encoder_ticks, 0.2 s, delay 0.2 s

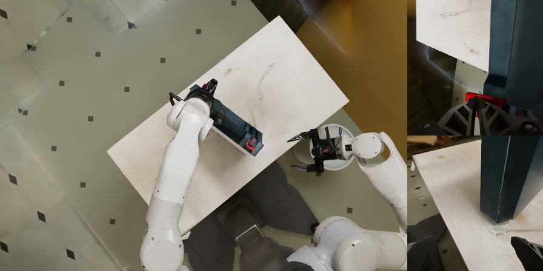R joints -156 -50 141 -118 26 1 69, 202 -315 144, 39 68 -62, 86 -50 0, 82. L joints -7 -97 6 -48 0 -17 -58, 548 -197 273, 26 -41 -87, -22 85 -47, 0. Camera 396 -71 1272, 5 -3 -100, -62 -78 0
277,1476,3651,704,2348,2054,2831,82,1972,948,2119,1506,2046,1849,1392,0

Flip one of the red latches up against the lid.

277,1476,3651,704,2348,2054,2831,82,1941,943,2100,1516,2026,1844,1358,0
